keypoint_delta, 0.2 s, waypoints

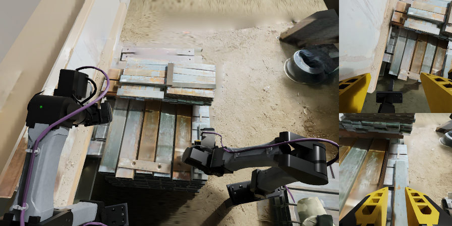R 146 847 347, 1 62 79, 100 -1 -1, 29. L -258 594 335, -9 89 44, 98 1 18, 92. Camera 889, 0 86 50, 100 0 0

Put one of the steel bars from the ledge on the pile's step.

R502523498513492509504491505 L500500500504500501495500499
